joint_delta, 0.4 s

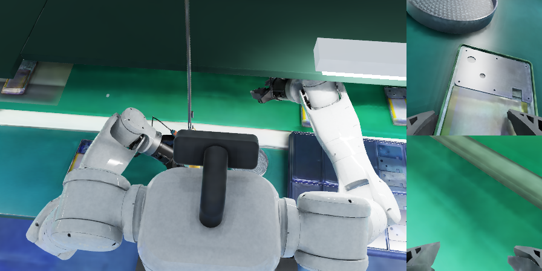R joints -59 -57 65 -88 18 47 36, 569 -116 128, 55 54 -64, 71 -71 0, 57. L joints 82 -57 -70 -96 4 26 -78, 327 65 15, -6 -75 -65, -97 -11 21, 53. Camera -246 -12 1044, 56 5 -83, 10 -100 0

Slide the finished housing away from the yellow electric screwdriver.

R500500500500500500500501 L541572511453429490549499
